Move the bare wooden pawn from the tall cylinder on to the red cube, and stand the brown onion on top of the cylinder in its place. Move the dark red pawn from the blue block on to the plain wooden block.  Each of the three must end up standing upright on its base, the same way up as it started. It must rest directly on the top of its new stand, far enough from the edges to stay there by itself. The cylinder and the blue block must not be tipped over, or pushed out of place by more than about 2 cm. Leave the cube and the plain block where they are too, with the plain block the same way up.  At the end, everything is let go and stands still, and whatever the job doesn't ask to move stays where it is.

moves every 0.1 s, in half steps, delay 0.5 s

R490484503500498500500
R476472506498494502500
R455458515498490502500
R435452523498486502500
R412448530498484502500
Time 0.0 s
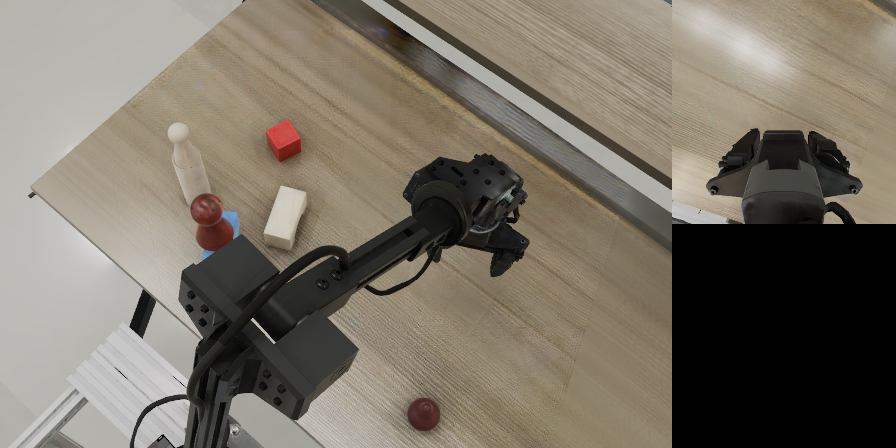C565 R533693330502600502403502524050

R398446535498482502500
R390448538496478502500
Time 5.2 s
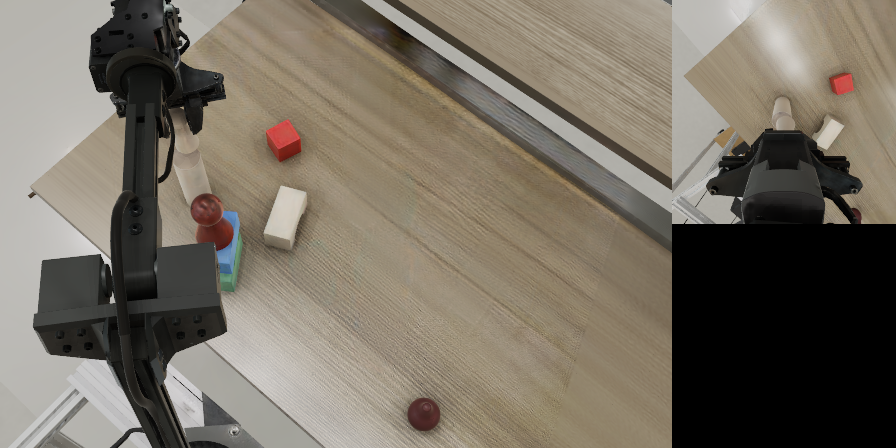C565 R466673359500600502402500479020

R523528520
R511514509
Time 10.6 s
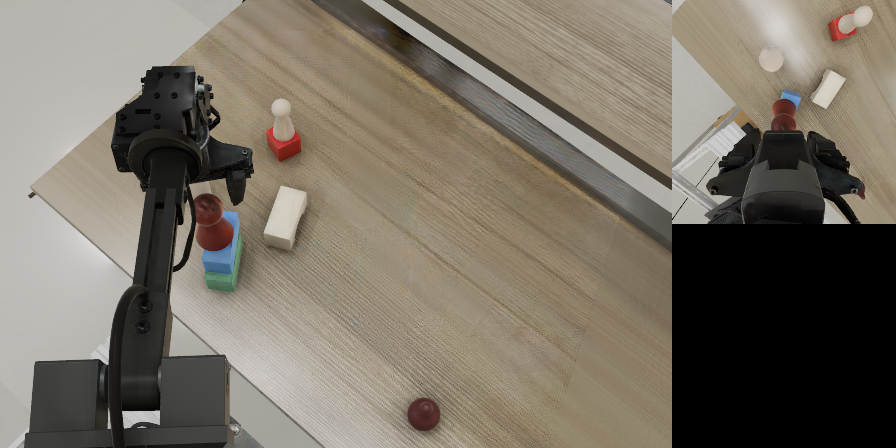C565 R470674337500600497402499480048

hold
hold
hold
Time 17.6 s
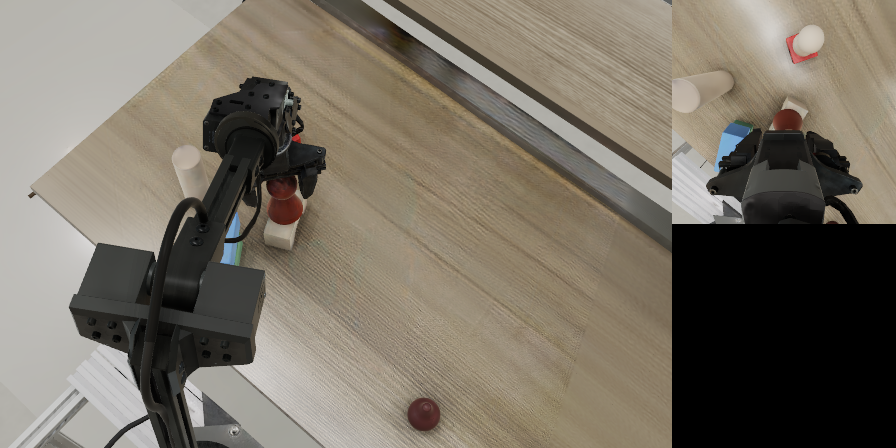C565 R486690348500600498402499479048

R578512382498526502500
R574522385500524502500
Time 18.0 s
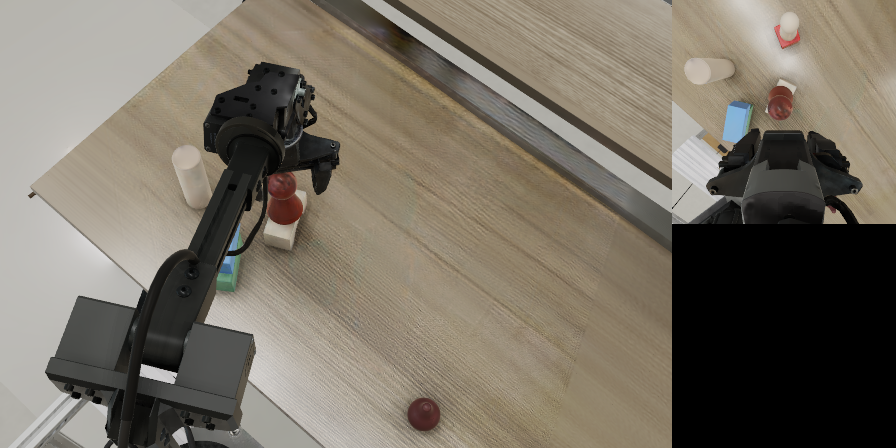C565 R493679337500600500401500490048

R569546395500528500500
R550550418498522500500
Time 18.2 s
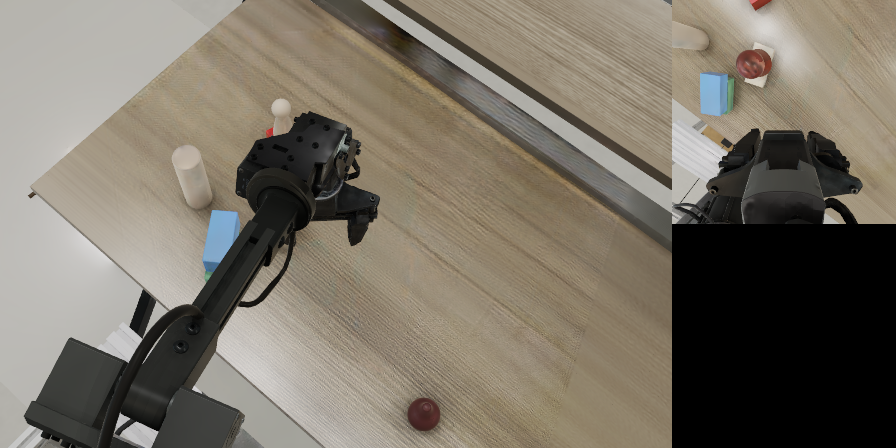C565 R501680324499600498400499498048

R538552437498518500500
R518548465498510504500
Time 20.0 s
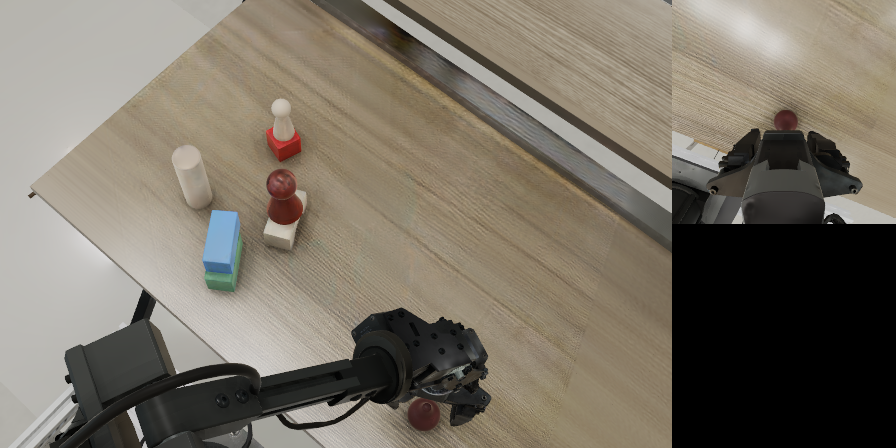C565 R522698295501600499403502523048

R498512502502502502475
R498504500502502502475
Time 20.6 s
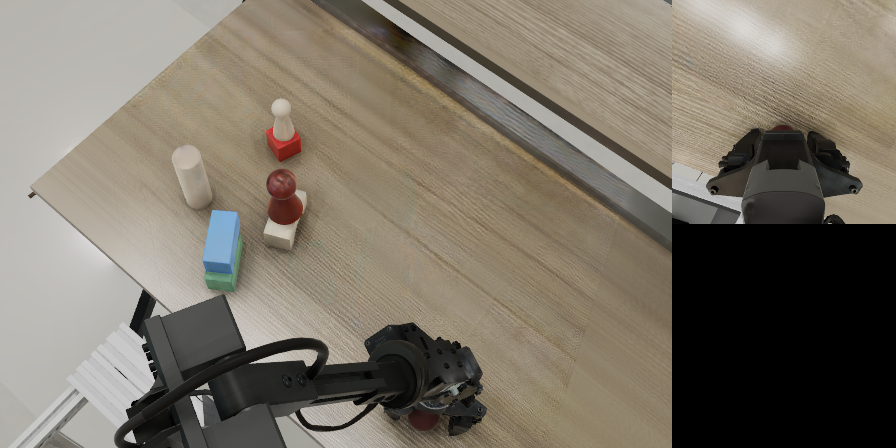C565 R522709295500600499403500523038

hold
hold
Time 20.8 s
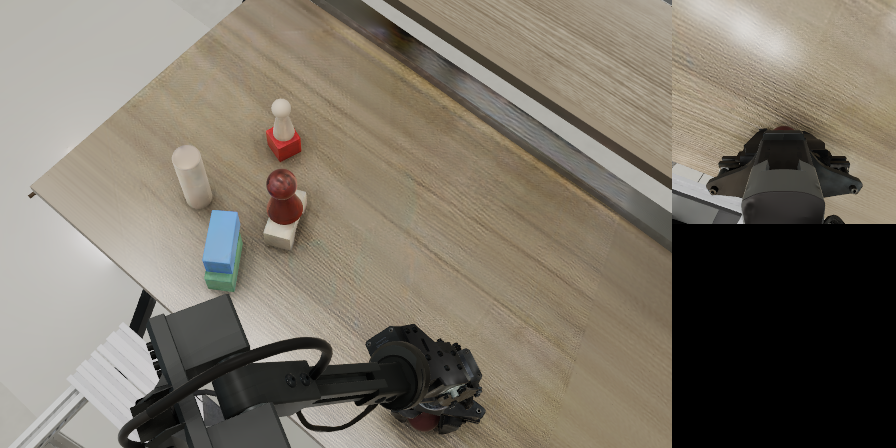C565 R522709295500600499403500524032

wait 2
R500480500500500500504
R500460500
R487440515500494500500
R478426530502490496500
R456428557504484494500
R434434581502482496500
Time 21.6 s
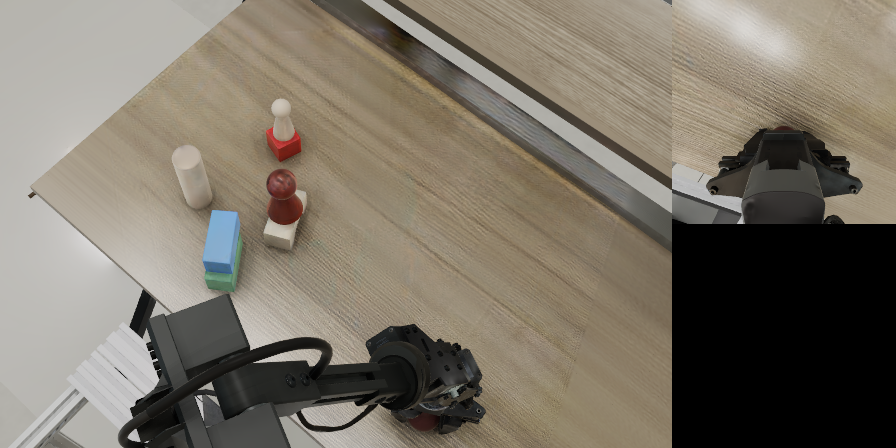C565 R522709294499600499403499524032

R422442590502478498500
R420448592502478498500
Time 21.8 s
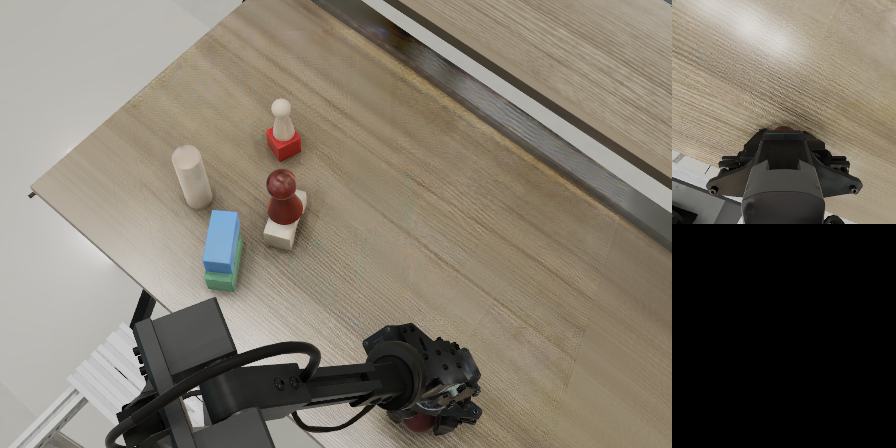C565 R520704294496600498403497523032

R418452590502478498500
R414456590502478498500
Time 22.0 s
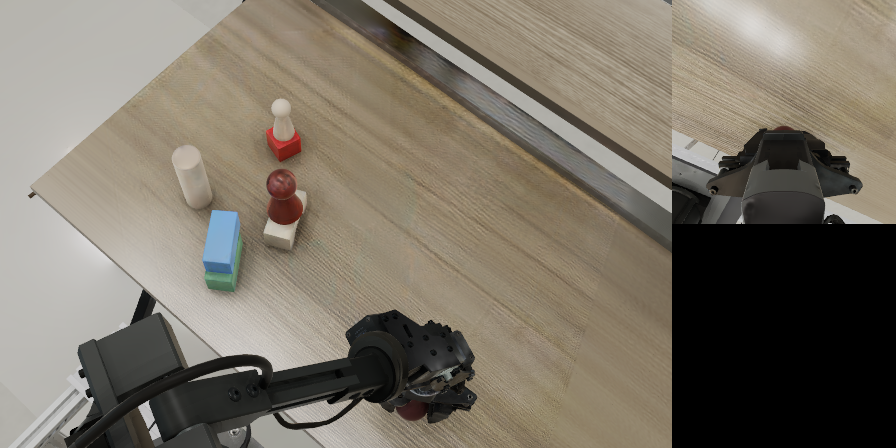C565 R516698299498600499402498520032

R412460590502478498500
R412464590502478498500
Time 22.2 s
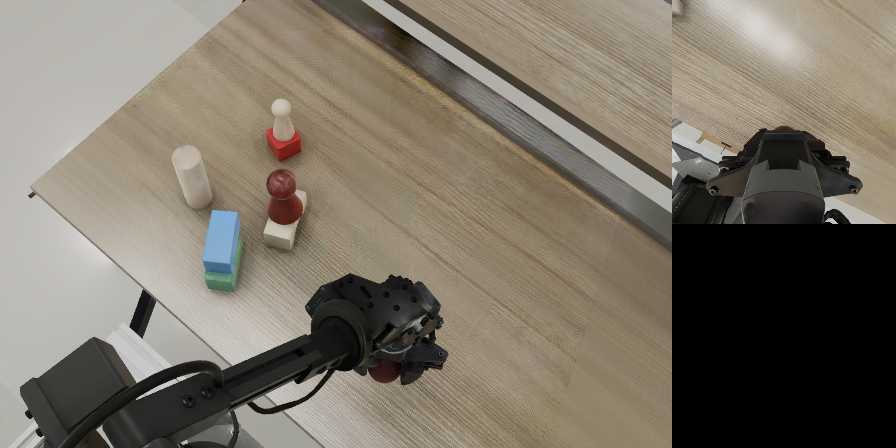C565 R508692307498600499401498513032

R412472588498480500500
R410476589498480500500
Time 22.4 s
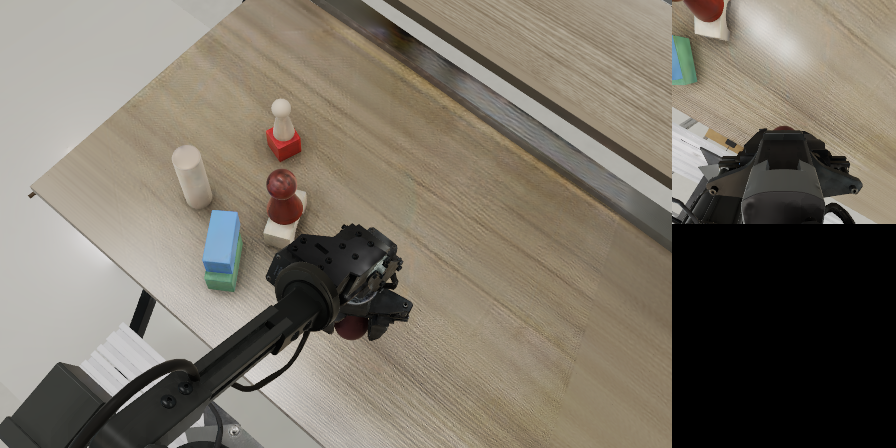C565 R500688317498600499400498507032

R410482589498480500500
R410490587498480500500
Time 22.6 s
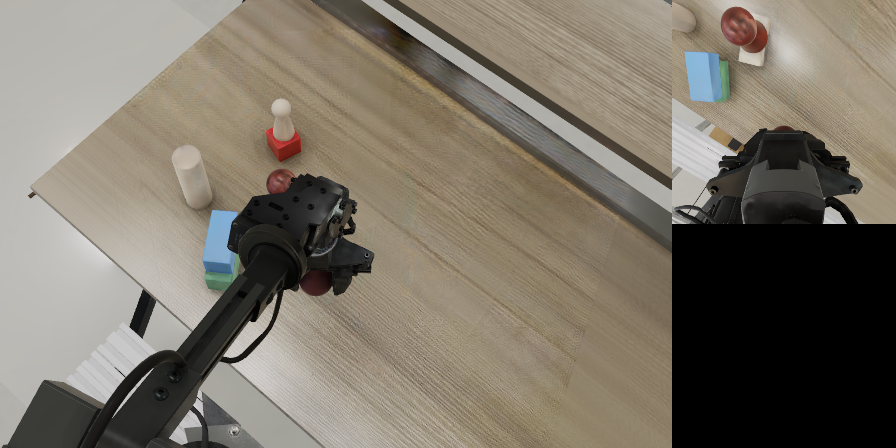C565 R492683326499600502400499501032

R425506569498484500500
R440518554498488498500
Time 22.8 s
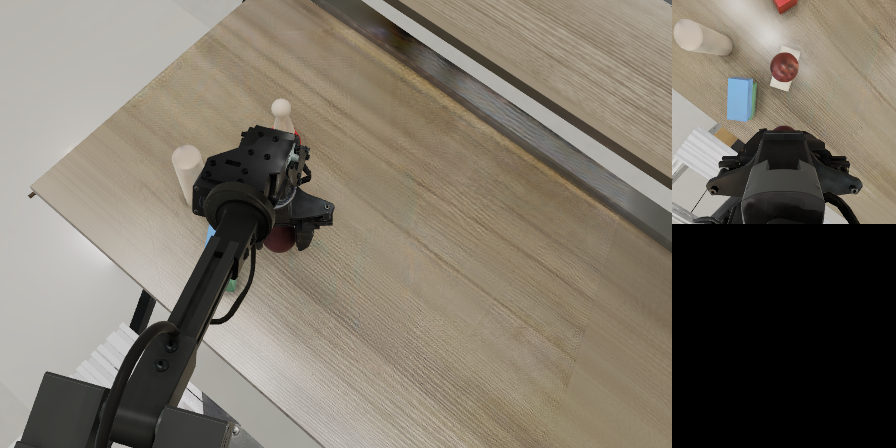C565 R483680335498600502400498494032

R464522531498494498500
R479522514498496500500
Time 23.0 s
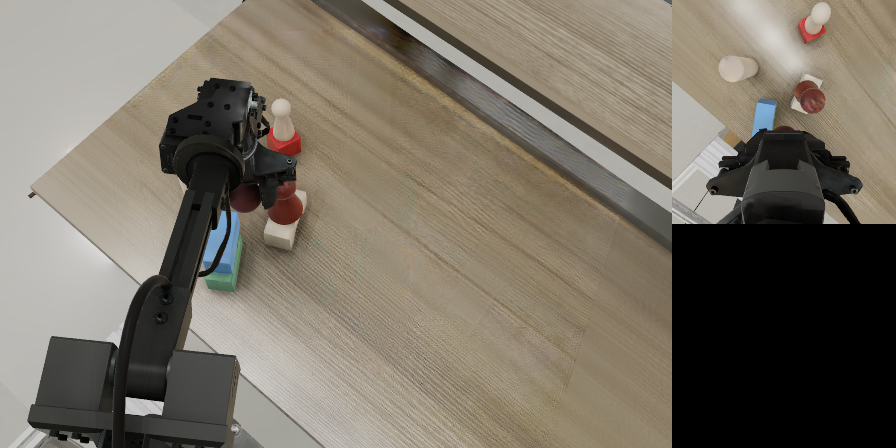C565 R475678344498600502401498487032

R488510505
R492502503
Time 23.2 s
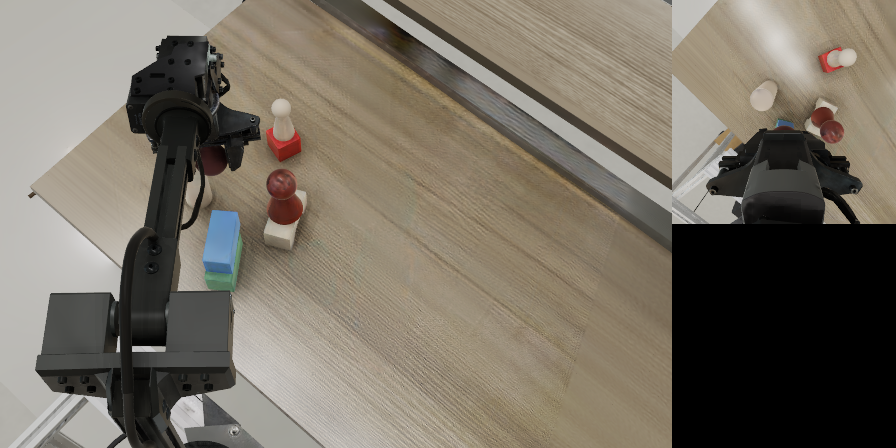C565 R467678352498600502402499481032

R494496502
R494496502
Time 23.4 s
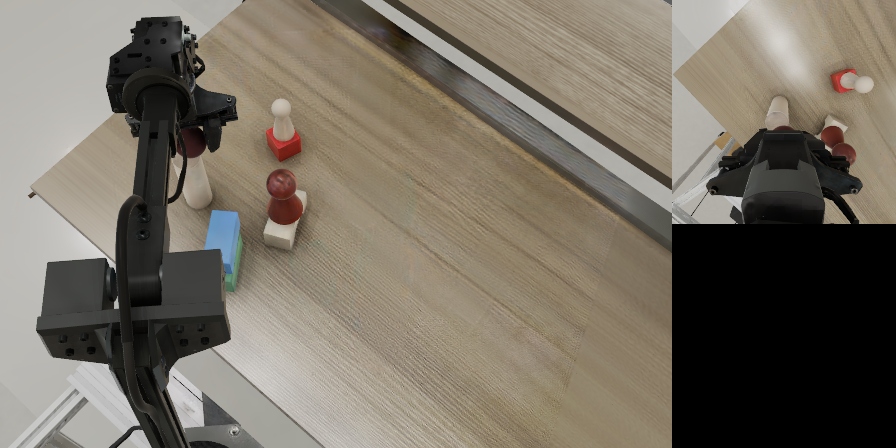C565 R463681356498600500402498478032

R494496502
R494496502
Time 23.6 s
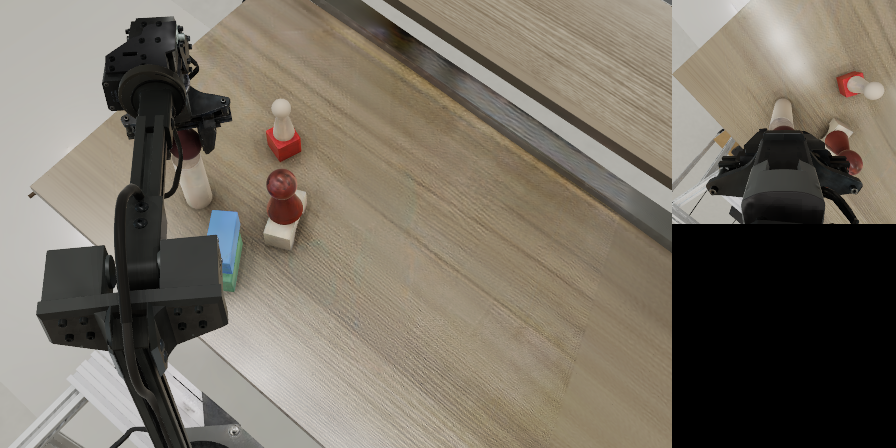C565 R463683356499600499402498478032

R494496500
hold
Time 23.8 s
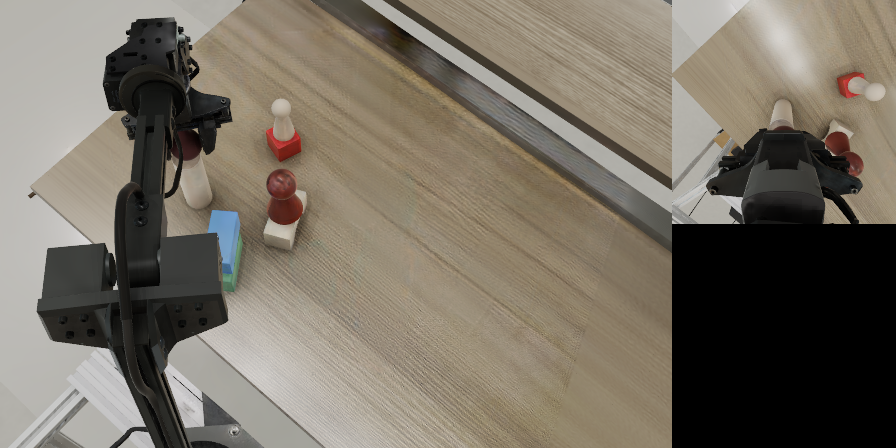C565 R463683356499600499402498478032

hold
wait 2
R500512496
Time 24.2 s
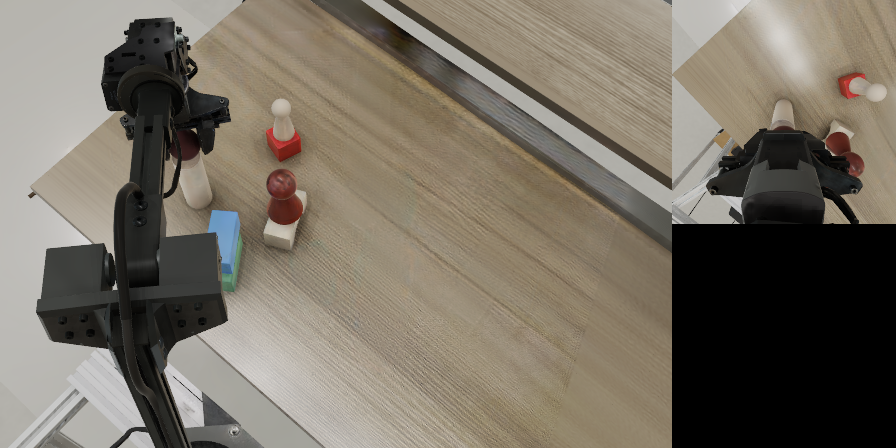C565 R463683356499600499403498477032

R504524494
R504526494
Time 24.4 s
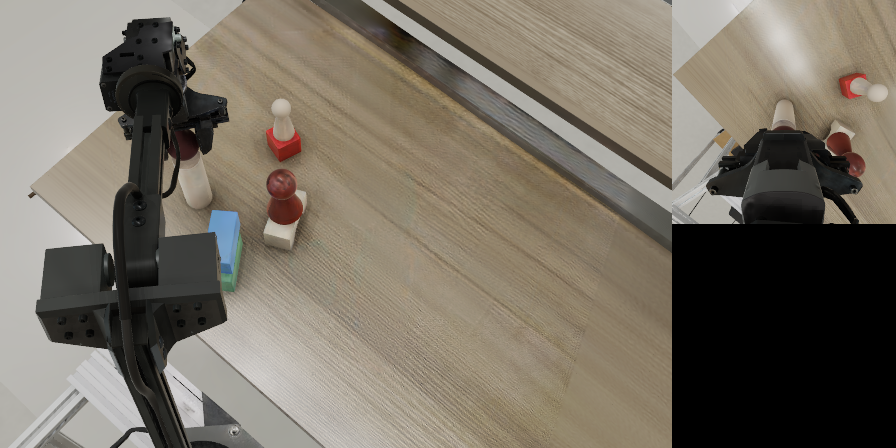C565 R462682356499600499403498478032

R503524490
R503518492
R504514494
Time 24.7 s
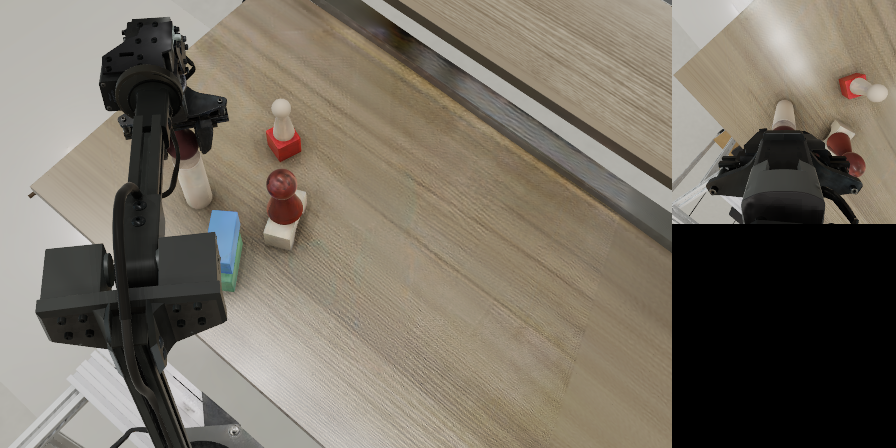C565 R462682356498600500403499478032

R504510496
R504508496
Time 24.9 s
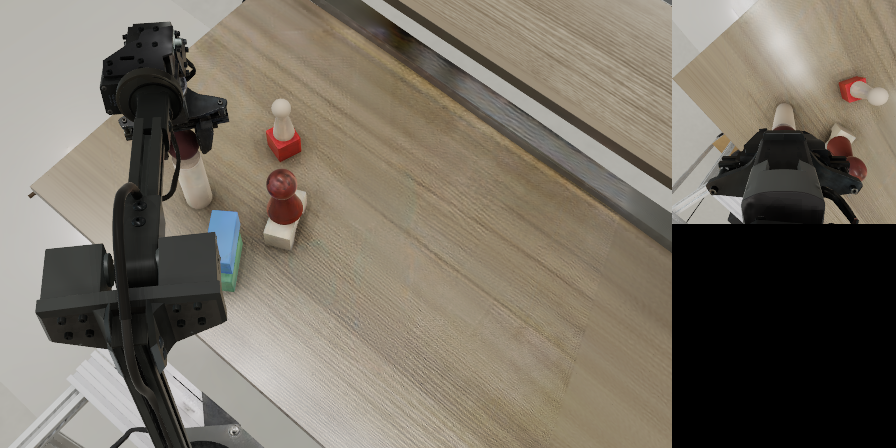C565 R462684356498600501403499478032

R504506496
R504506496
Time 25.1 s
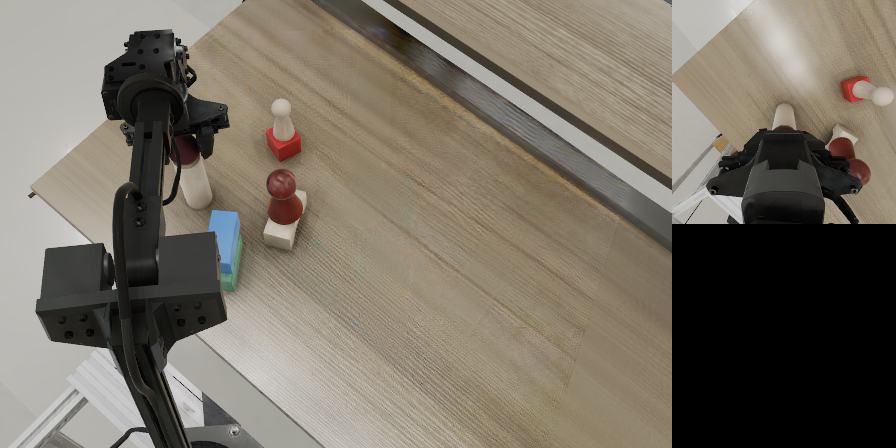C565 R462686356498600501403499477032

R502506498
R502504498
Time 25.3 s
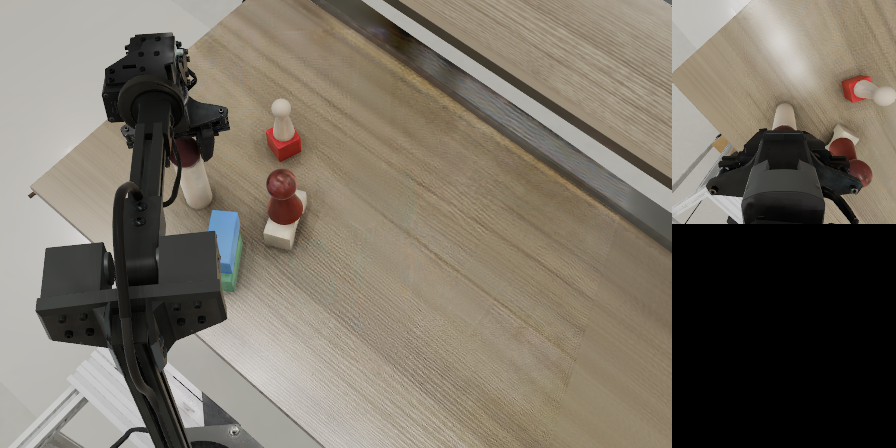C565 R462686356498600501403499477032

R502504496
R500504498
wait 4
R500502500500500500514
R500502500500500500513
R500500498500500498508
hold
hold
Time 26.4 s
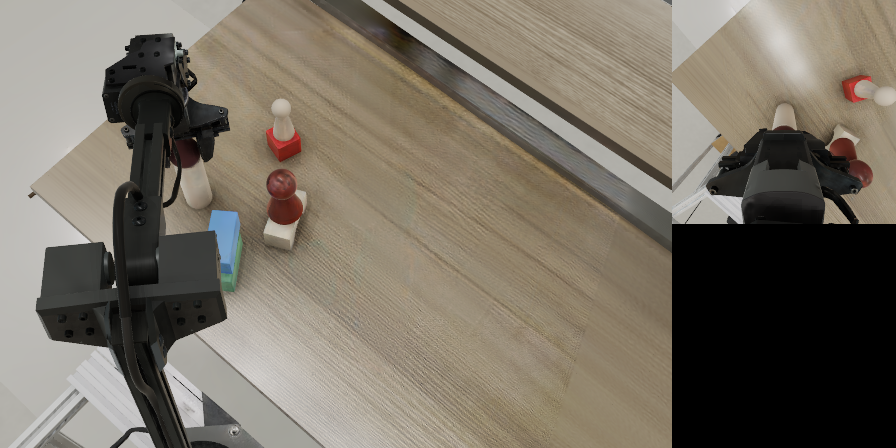C565 R462686356498600501403499477032

hold
R500482502500500500506
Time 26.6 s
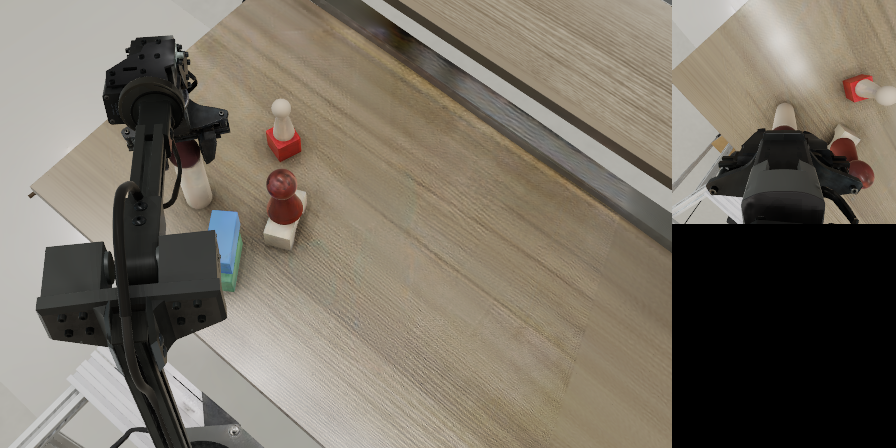C565 R462687355498600501403499477043

R500464502500500500506
R500442502
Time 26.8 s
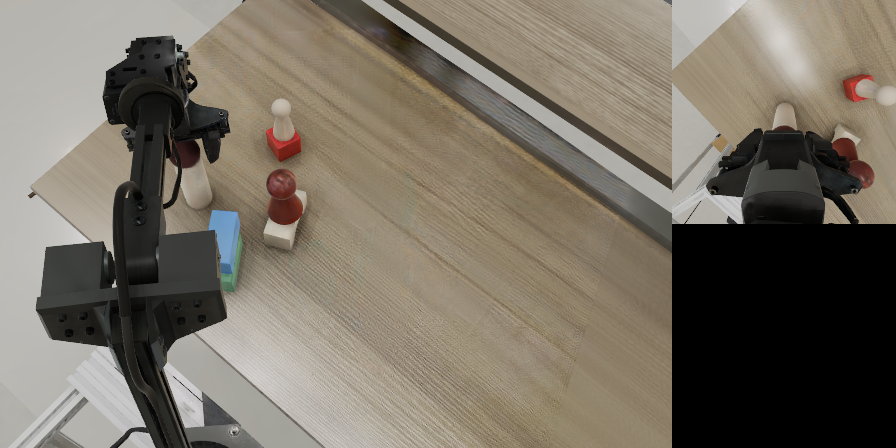C565 R462687355498600501403499477043

R498426506
R499426508
R498428506506500502500
R496444504
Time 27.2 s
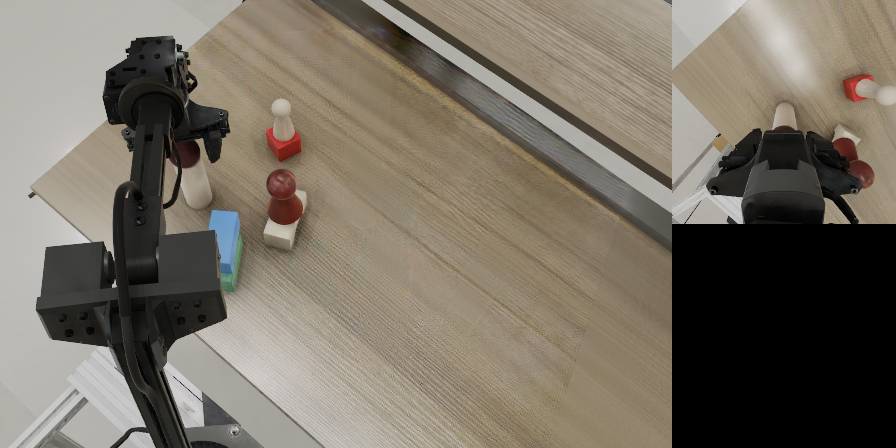C565 R462686354499600498403498477048

R496456504
R498472502
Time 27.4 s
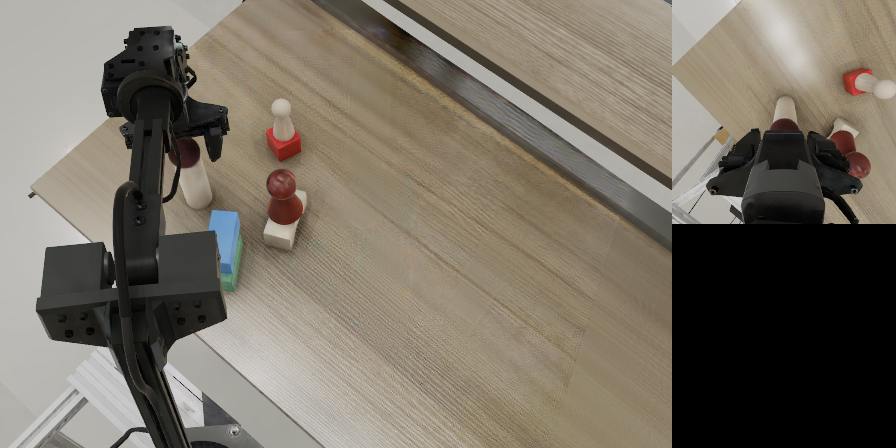C565 R462681355499600496403498478048

R498480502
R498484500
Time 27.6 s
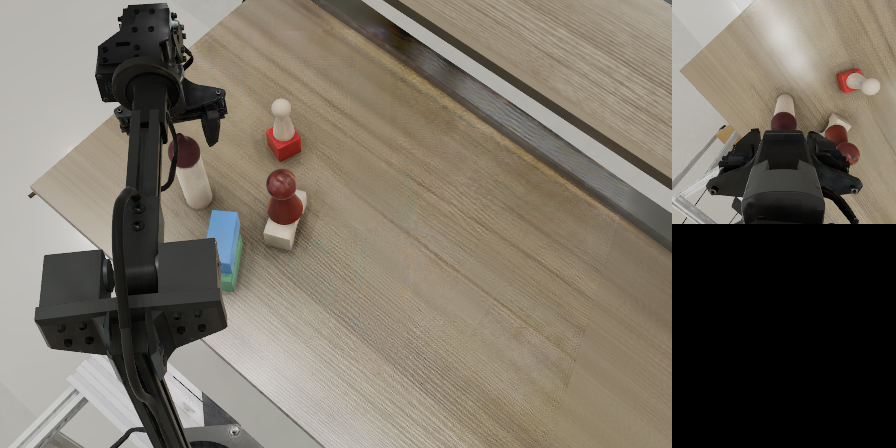C565 R463676355499600497402498478048

R498484500
R498484500
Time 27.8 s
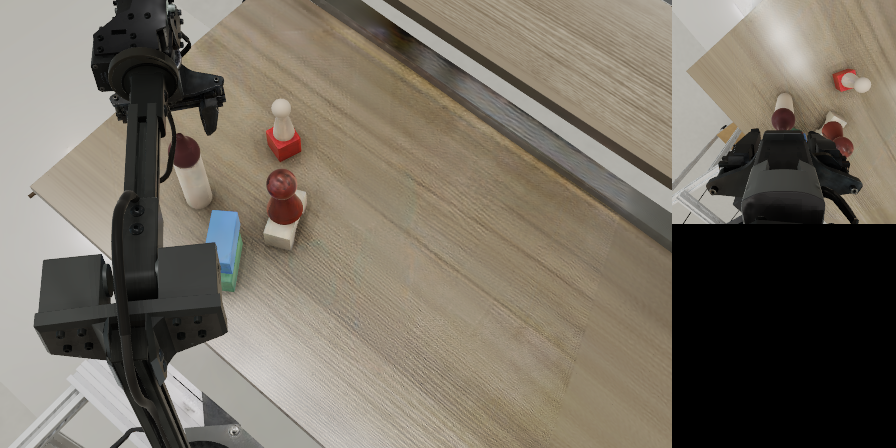C565 R463672355498600497402498478048

R498486500
R496490500
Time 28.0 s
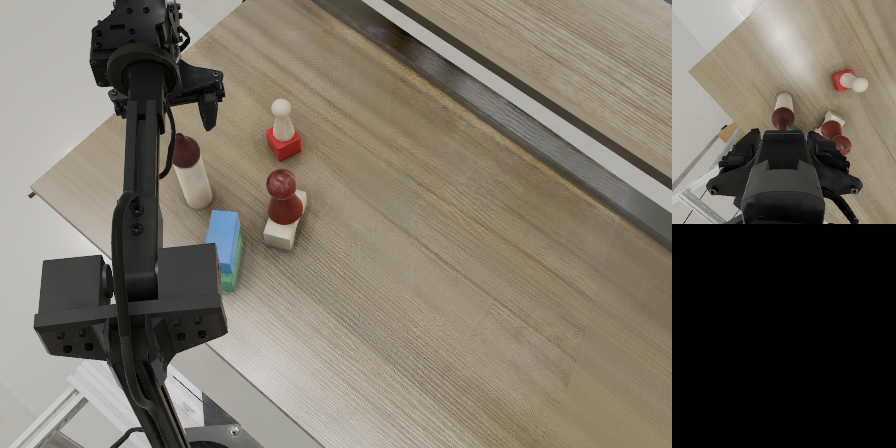C565 R463672356498600498402498478048

R498494500
R500496500
hold
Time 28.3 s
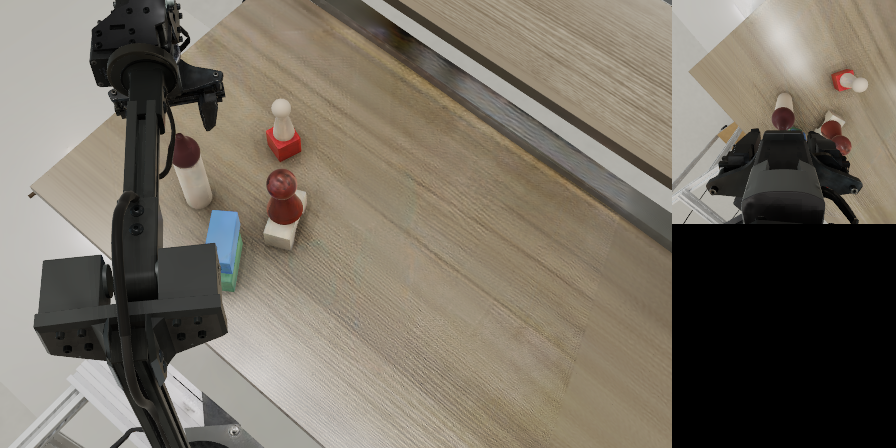C565 R463671355498600498402498478048

hold
hold
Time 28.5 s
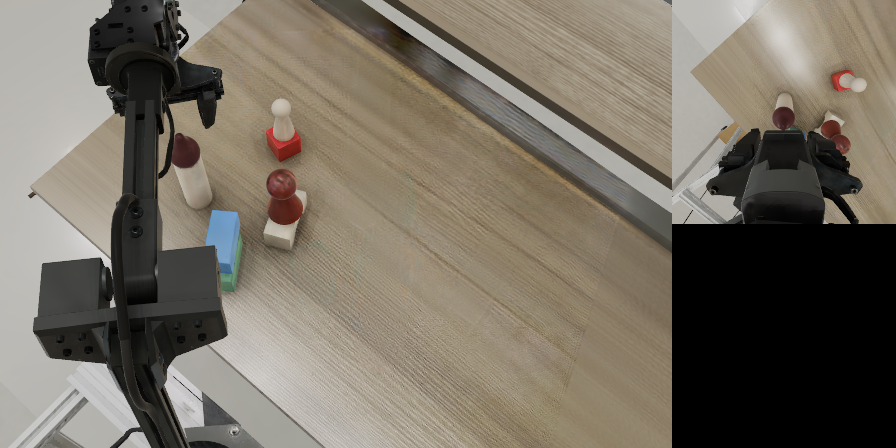C565 R462670356498600499403498478048

hold
hold
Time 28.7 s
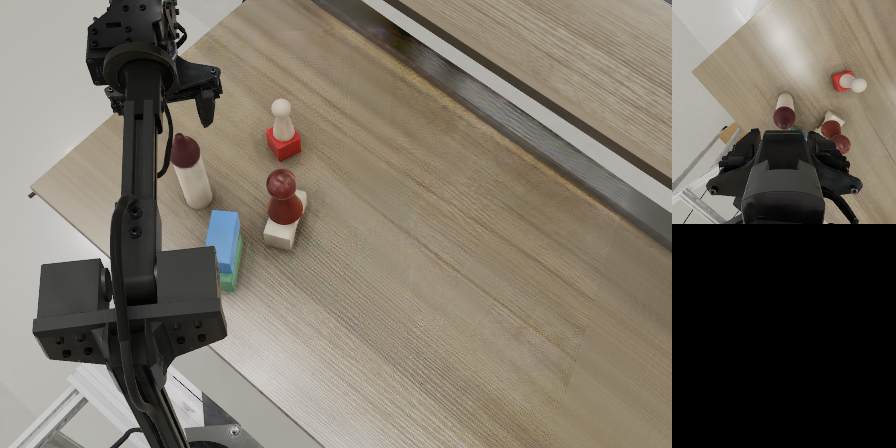C565 R462670356498600499403498478048

hold
hold
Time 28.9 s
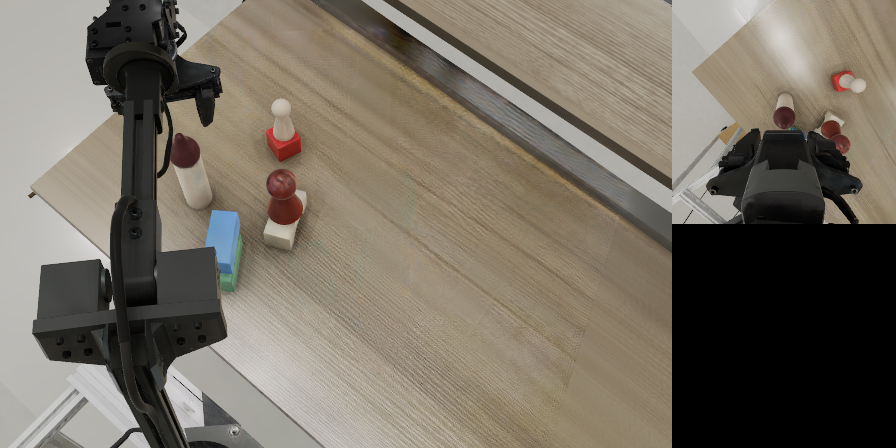C565 R462670356498600499403498478048

hold
hold
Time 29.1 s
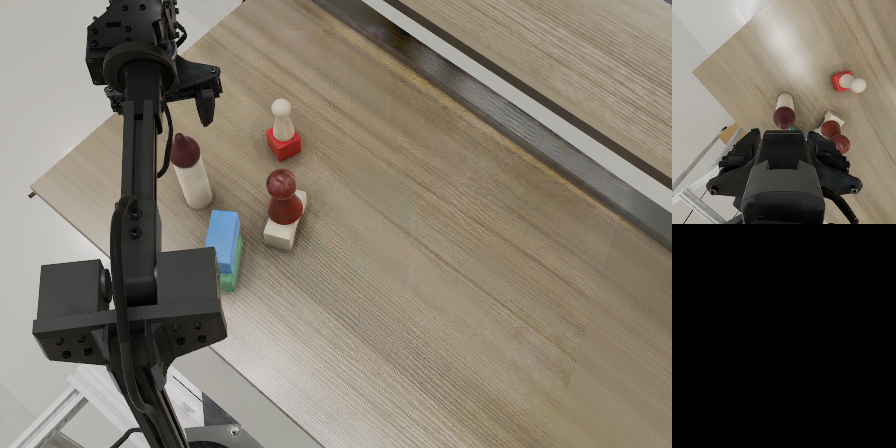C565 R462670356498600499403498478048

hold
hold
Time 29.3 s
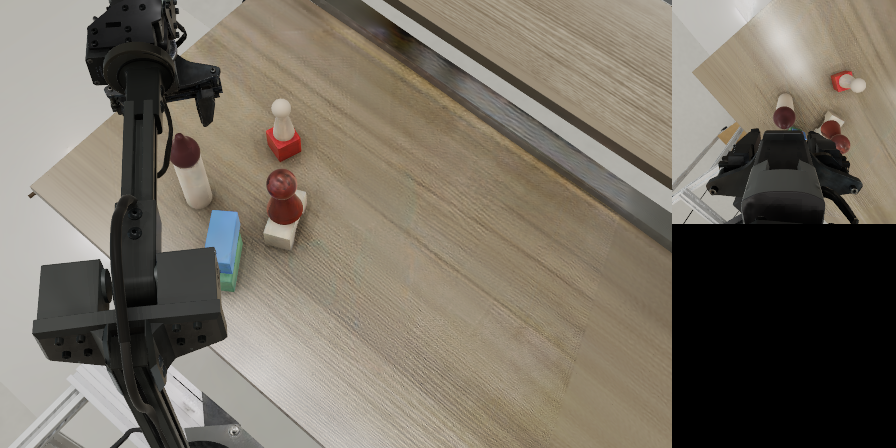C565 R462670356498600499403498478048

hold
hold
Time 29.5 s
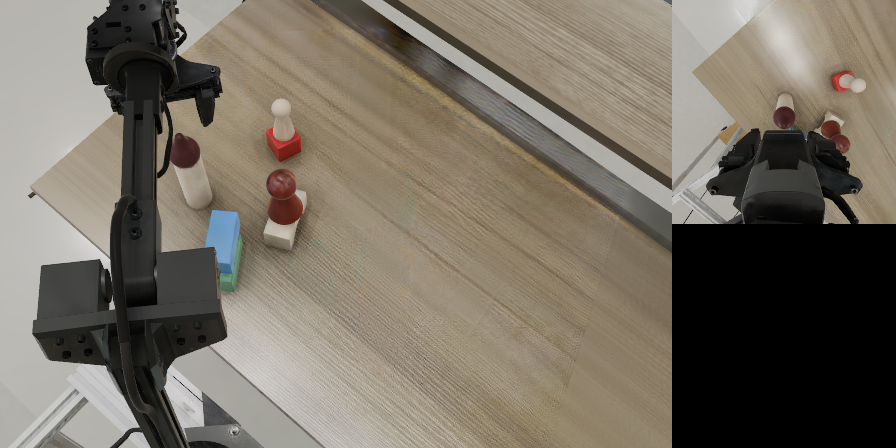C565 R462670356498600499403498478048

hold
hold
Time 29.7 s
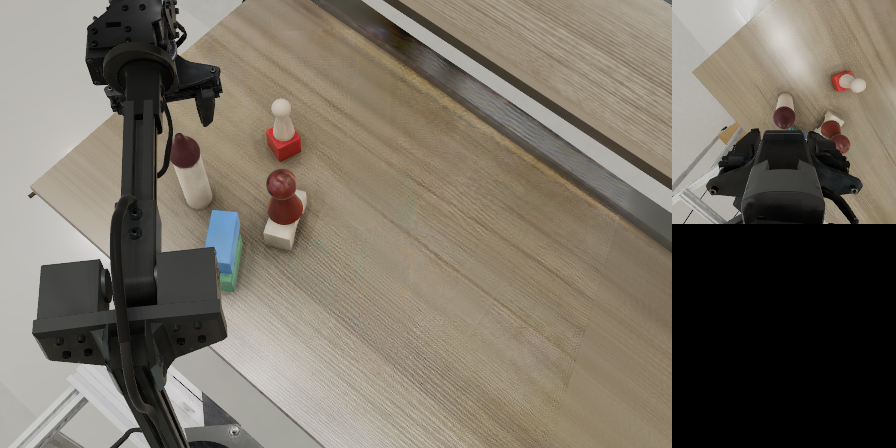C565 R462670356498600499403498478048

done
